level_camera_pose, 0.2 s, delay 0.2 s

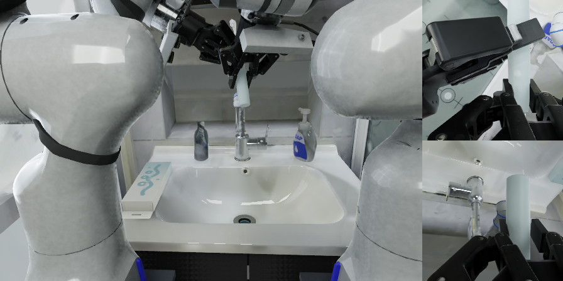R 63 111 709, -20 85 49, -96 -8 -25, 35. L 66 60 740, 84 54 2, -36 54 76, 23. Camera 375, -2 34 94, 100 5 0
R516528427480585549404492475035 L517515435584554502464554576023

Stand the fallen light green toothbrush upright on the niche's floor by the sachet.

R516528427480585549404492475052 L516515435584554502464554576000
